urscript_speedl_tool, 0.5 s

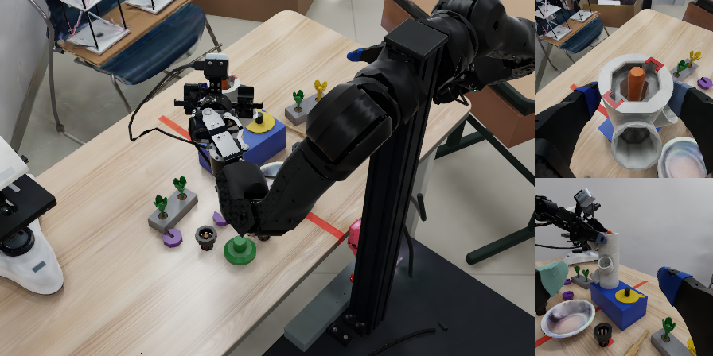R 175 897 1096, -97 -24 -5, -5 -1 100, 90. L -86 902 1047, 7 36 93, 100 -1 -8, 64. Camera 1126, 0 74 67, 100 0 0

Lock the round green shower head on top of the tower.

speedl(in_tool([0.000, 0.000, 0.000, 0.00, 0.00, 0.00]), a=5) # right
rq_move(26) # right
speedl(in_tool([0.003, -0.003, -0.001, 0.00, 0.00, 0.01]), a=5) # left
rq_move(60) # left
